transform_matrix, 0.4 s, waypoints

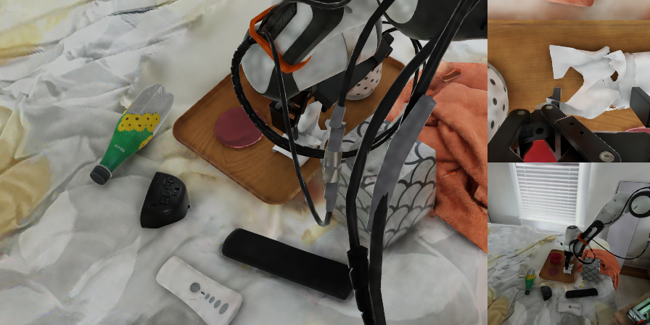R 584 352 12, 1 8 -100, -82 57 4, 71. Camera -122 205 862, 57 23 -79, 13 -97 -18
matrix: -0.572 -0.820 0.006 0.584 -0.817 0.570 0.083 0.352 -0.071 0.043 -0.997 0.012; gripper: 0.071

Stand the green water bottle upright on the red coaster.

matrix: -0.650 -0.760 0.009 0.580 -0.754 0.646 0.122 0.368 -0.098 0.072 -0.993 0.069; gripper: 0.072
